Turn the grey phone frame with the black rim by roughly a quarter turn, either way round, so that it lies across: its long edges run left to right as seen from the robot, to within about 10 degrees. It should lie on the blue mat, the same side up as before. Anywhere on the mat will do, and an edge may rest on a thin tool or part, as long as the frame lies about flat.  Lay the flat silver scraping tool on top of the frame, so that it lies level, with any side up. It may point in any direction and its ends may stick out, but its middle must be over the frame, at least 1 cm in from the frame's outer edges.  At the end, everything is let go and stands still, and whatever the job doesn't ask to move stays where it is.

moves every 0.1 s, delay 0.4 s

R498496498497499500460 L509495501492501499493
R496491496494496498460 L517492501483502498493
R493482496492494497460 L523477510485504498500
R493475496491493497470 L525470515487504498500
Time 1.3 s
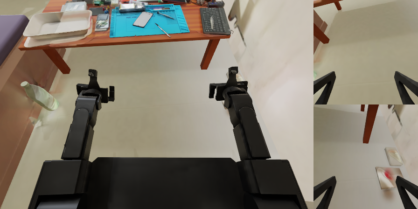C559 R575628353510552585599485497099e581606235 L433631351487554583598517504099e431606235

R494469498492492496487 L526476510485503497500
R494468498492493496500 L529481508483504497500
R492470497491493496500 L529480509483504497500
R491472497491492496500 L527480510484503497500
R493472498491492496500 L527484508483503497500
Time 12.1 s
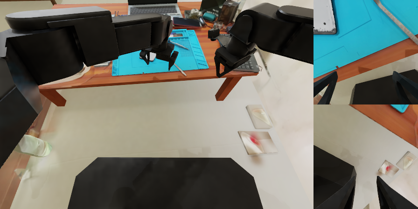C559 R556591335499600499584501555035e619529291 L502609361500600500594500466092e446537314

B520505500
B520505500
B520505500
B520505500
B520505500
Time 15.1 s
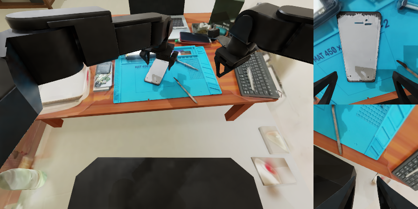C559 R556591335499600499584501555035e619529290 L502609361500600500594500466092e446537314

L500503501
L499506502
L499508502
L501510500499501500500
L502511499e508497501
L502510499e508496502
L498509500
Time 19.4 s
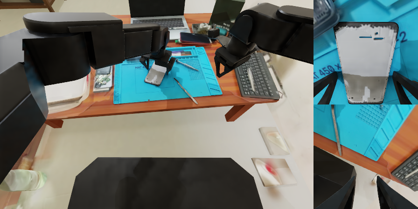C559 R556591335499600499584501555035e619529291 L500620365500600500594500466092e451539315

L500498500501500500471
L500498500501500500484
L499498500500500500493
L499498500500500500493
L499498501500500500493
L499495501
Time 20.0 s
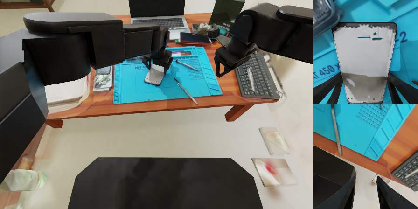C559 R556591335499600499584501555035e619529291 L500620365500600500594500466071e451539315

L499490501
L498482501501506500490
L498476499501512500490
L489478500502514500490
L481484501503515500490
L478492496502515501490
L481494493501515501490
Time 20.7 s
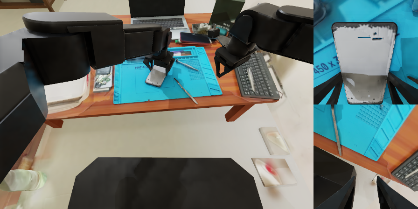C559 R556591335499600499584501555035e619529291 L502619362501600498592499460071e450538315

L489491498502509500490
L494490505503518500490
L497490506502531500490
L494490509503533501490
L492490513504532502490
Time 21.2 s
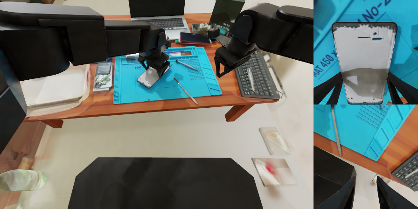C559 R556591335499600499584501555035e619529291 L496617358501600498579498438071e442534314

L493491512503532501490
L495491512503533501490
L498496511503524501490
L498500512503513501490
L497499509502506501490
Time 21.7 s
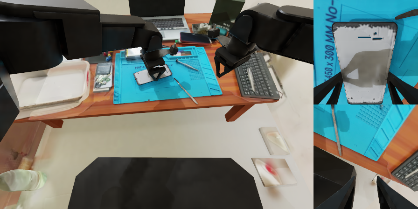C559 R556591335499600499584501555035e619529291 L495616357501600498531497405071e442531315

L497500508
L498502505
L498504504
L499503503
L500505502
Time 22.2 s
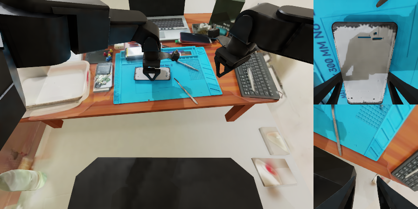C559 R556591335499600499584501555035e619529291 L495618359501600499500499400071e448529316

L500508500
L499507500e500508499
L499504500e498506499
hold
hold
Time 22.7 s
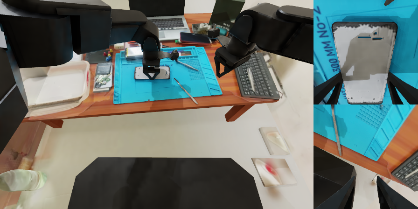C559 R556591335499600499584501555035e619529291 L495619360501600500500500400071e449529316

hold
L500501499500500500516
L499501499500500500516
L500501499500500500512
hold
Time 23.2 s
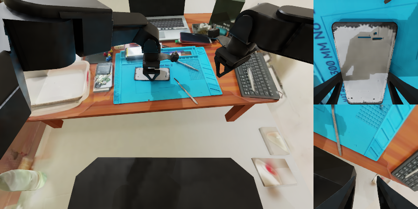C559 R556591335499600499584501555035e619529291 L494620360500600500499500400071e449531316

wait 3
L499488499
L498476499
L498463499500498498500
Re498481505 L489454504502494499500
Re497477506 L486452507503494499500
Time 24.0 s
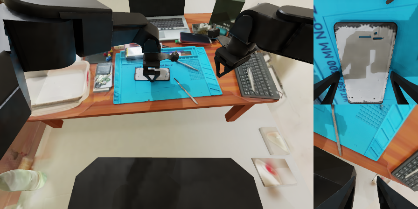C559 R556591335499600499584501555035e619529291 L494620360499600501500501400085e448530316

R504497501 L482462500502494498500
R501499501 L476471495501491499500
R501501498e497486503 L471475492501491499500e459488489
R492504500e491486509 L469477494502491499500e459489487
R486504502 L470479493501491498500
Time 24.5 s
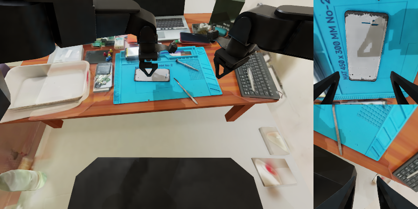C559 R555592335499600498583502555035e618524292 L490608358499600500507500400085e439524315

R479508501 L470482492501492498500
R469512502 L468482494502491499500
R466515503e470502523 L467481493502490499500
R465518501e468503523 L469482493501491498500
R468519500 L469482493501491498500
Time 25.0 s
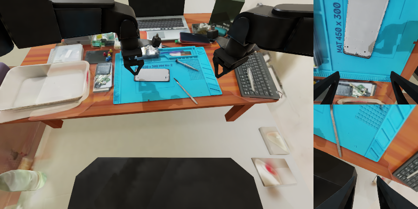C559 R554593335499600499584501554035e615521295 L475602354499600499525499403085e421521310

R469517505 L468482494501490499500e474482482
R471518503 L470482494501491499500e477481483
R480515499 L480485498502495501500
R488516499 L486489497501496499500
R494518501e489505505 L486490496501496499500
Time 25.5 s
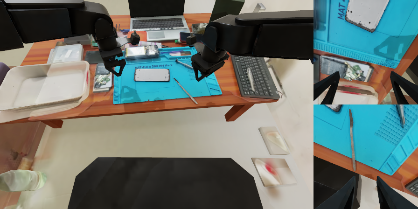C559 R539599337500600500584500555035e603523303 L459599349499600499541499409085e406519302

R494520499e488506505 L482488497501495499500
R495516497 L485488499501495500500
R495512499 L490488500501496499500
R495513497 L493489500e496486495
R496512497 L491490500501497499500e496485495
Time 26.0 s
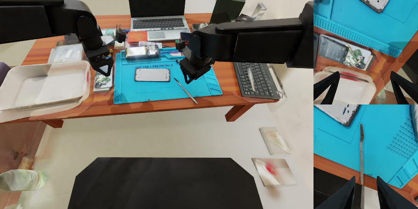C559 R532606338499600501584500554035e596527307 L449596346499600499550500413085e399515297

R495512497 L490489501502497501500
R495511498 L492490500
R495511498 L493491500501498500500
R496508497 L495491502
R497505497 L498491502
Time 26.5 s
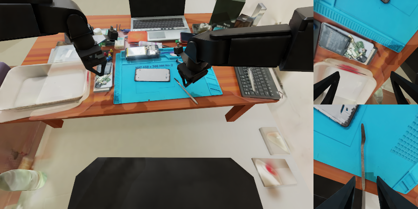C559 R531610338499600500584500554035e594529308 L444595345499600499555500416085e396513294

R497504498 L498491502
R497504498 L498491503
R497503498 L498491503
R497504498 L498491503
R497504498 L498491503
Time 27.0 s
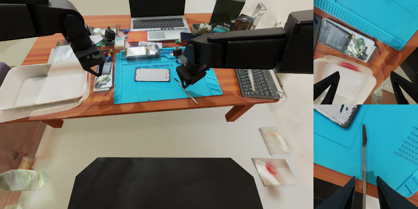C559 R530612338499600500584501554035e593530308 L443595344499600499556500417085e395512293

R497503498 L498491503
R497504498 L499493502
R497504497 L499498500
R497504498
R497503498
R497503498
R497504497
R497504497
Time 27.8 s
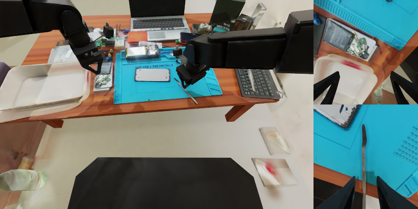C559 R530612338499600500584501554035e593530308 L442592345499600501557501418085e395511292

R497504497
R497503497
R497503498
R497503498
R497503498
R498503498
R498503498
R498503498
R498503498
R498503498
R499502499
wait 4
R499503500
R499506500
R499507499
R500507499
R499507500
R499505500
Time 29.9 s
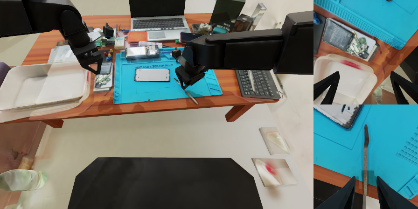C559 R530613338500600500584501554035e592531309 L442592345499600501557501418085e395511292

R499506500
R500507500
R501506500
R500505499
R499505500
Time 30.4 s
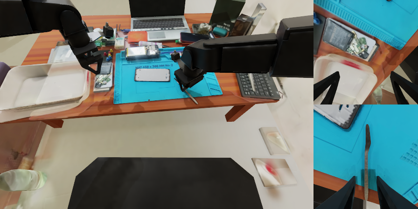C559 R529617338500600499584501554035e591533309 L442592345499600500557501418085e395511292

R500506500
R500506499
R501504500
R500504500
R500500500
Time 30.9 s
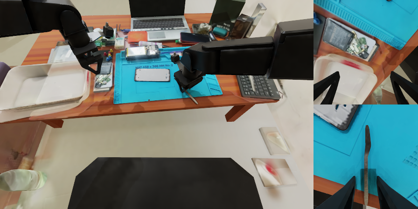C559 R529619338500600499584501554035e590535309 L442592345499600500557501418085e395511292

hold
R500499500
R500498499
R500497499
R499498499
R500498499500499500465
R500498499500500500465
R499498499500500501480
R499498499500499501495
R500498499500499500495
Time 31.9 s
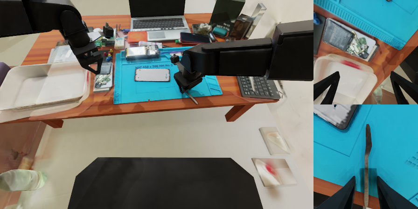C559 R529620338500600499584501554028e590535309 L442592345499600500557501418085e395511292

R500498499500500500495
R500494500
R500490499
R496478502
R493468503
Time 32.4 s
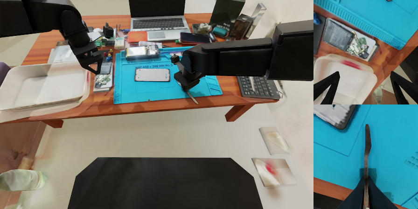C559 R529620338500600500584500554006e590535309 L442592345499600500557501418085e395511292

R481470514
R469478518501498502495
R462486520
R466489524
R470490528
R470492527502501501495
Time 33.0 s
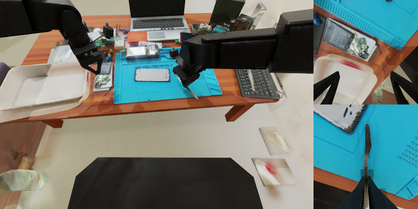C559 R526613339501600499583500555006e588531310 L442592345499600500557501418085e395511292

R469493526
R468493525
R470493525
R482494518
R489501514
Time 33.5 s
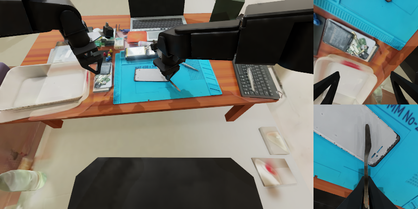C559 R509612348501600499582500557006e571531315 L442592345499600500557501418085e395511292

R491507511
R491509511500501501495
R489511504
R493509504
R496505505
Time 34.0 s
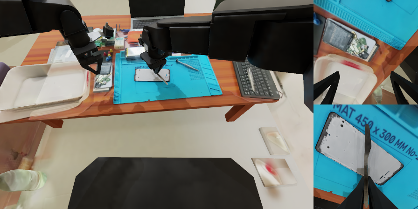C559 R499612356501600501582499557006e557532316 L442592345499600500557501418085e395511292

R496504505
R497505503
R498507501
R499508499
R499505499
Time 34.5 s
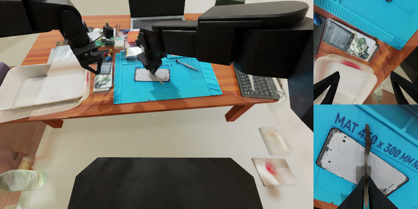C559 R495616358500600500582500557006e551535315 L442592345499600500557501418085e395511292

hold
hold
hold
hold
R500498501500500500520
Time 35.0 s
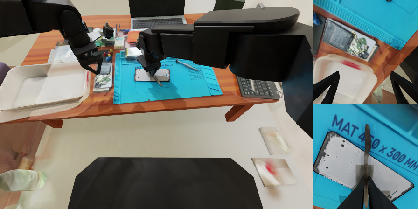C559 R494619359499600500582501557006e549537315 L442592345499600500557501418085e395511292

R500496501500500500520
R500486501500500500516
R500476501
R499458502
R498446502
R502444504
R504450503
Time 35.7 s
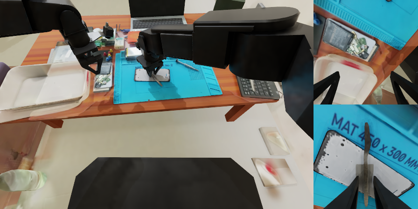C559 R494618358500600499582501557024e550535315 L442592345499600500557501418085e395511292

R503470501
R501486500
R503496499
R503497500
R503498500
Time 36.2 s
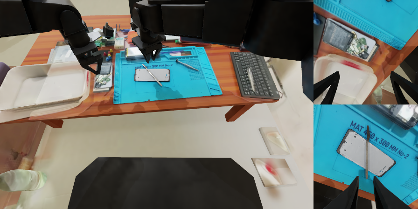C559 R493597359500600500582500558024e553524317 L442592345499600500557501418085e395511292

R502498501
R502497501
R502497501
R502498501
R502498500
R502498501
R502498501
R502498501
R502498501
R502498501
R503499501
R502499500
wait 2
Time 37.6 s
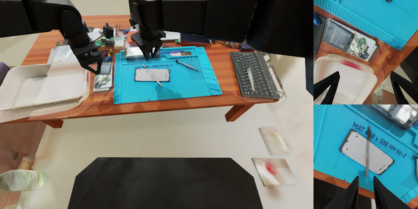C559 R492595358500600500581500558024e554522317 L442592345499600500557501418085e395511292

hold
hold
hold
hold
hold
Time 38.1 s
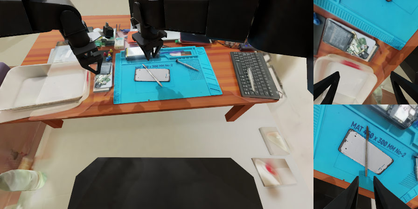C559 R493595359500600500582500558024e555522317 L442592345499600500557501418085e395511292

hold
hold
hold
hold
hold
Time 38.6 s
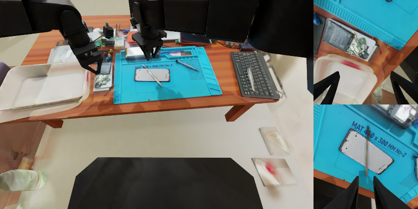C559 R493595358500600500582500558024e555522317 L442592345499600500557501418085e395511292

hold
hold
hold
hold
hold
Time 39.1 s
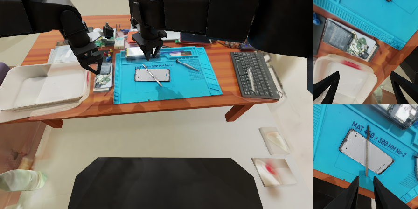C559 R493595358500600500582500558024e555522317 L442592345499600500557501418085e395511292

done
